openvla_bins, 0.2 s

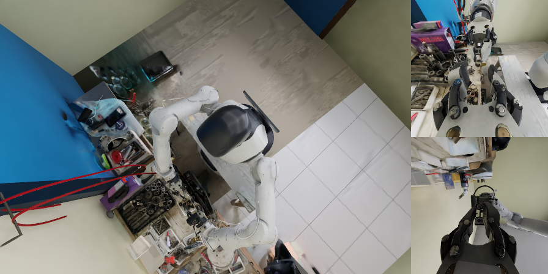R -126 361 1230, 50 84 22, 86 -52 3, 14. L -99 393 1218, -62 -72 31, 78 -62 10, 40. Camera 1453, 0 -17 -99

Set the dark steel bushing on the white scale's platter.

128 128 128 127 129 127 0 128 127 128 128 128 128 82
